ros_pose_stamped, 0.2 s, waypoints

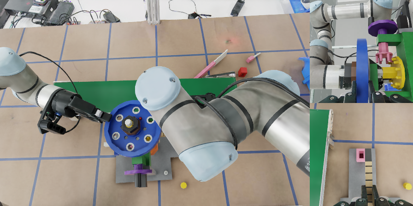R 341 -103 221, 1 -29 -96, -100 -5 1, 10. L 364 124 299, -40 -91 10, 1 -11 -99, 19. Camera 179 -22 807, 41 3 -91, -2 -100 -5
right_pose: {position: {x: 0.3410, y: -0.1032, z: 0.2207}, orientation: {x: 0.718, y: -0.681, z: 0.104, w: 0.102}}
right_gripper: {position: 0.0101}
left_pose: {position: {x: 0.3637, y: 0.1245, z: 0.2994}, orientation: {x: -0.153, y: -0.655, z: 0.728, w: 0.133}}
left_gripper: {position: 0.0189}

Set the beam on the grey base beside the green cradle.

right_pose: {position: {x: 0.3409, y: -0.1032, z: 0.2168}, orientation: {x: 0.719, y: -0.680, z: 0.105, w: 0.102}}
right_gripper: {position: 0.0000}
left_pose: {position: {x: 0.3635, y: 0.1245, z: 0.2995}, orientation: {x: -0.153, y: -0.655, z: 0.728, w: 0.133}}
left_gripper: {position: 0.0002}
